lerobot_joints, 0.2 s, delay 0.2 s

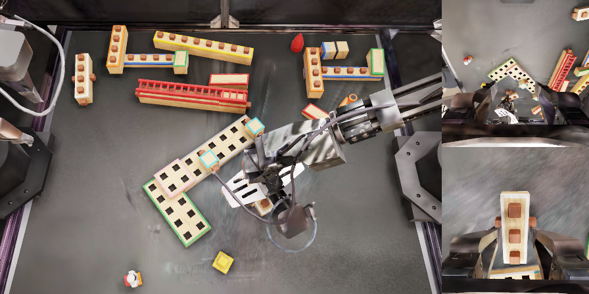R joints 8 19 14 -3 58 -110, -43 -69 46, 2 -1 -100, -49 87 -2, 34. L joints -10 -45 31 4 85 -11, -10 280 284, 0 -32 -95, 100 -1 0, 58. Camera -254 2 729, 41 0 -91, 1 -100 0
{"right_j1.pos": 8.1, "right_j2.pos": 19.3, "right_j3.pos": 14.4, "right_j4.pos": -2.5, "right_j5.pos": 57.6, "right_j6.pos": -109.7, "right_grip.pos": 50, "left_j1.pos": -9.5, "left_j2.pos": -45.1, "left_j3.pos": 31.3, "left_j4.pos": 4.4, "left_j5.pos": 84.7, "left_j6.pos": -11.3, "left_grip.pos": 84}

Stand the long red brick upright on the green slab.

{"right_j1.pos": 8.1, "right_j2.pos": 17.8, "right_j3.pos": 13.2, "right_j4.pos": -2.2, "right_j5.pos": 59.5, "right_j6.pos": -109.5, "right_grip.pos": 78, "left_j1.pos": 8.5, "left_j2.pos": -31.0, "left_j3.pos": 31.8, "left_j4.pos": -2.0, "left_j5.pos": 72.2, "left_j6.pos": 10.4, "left_grip.pos": 93}
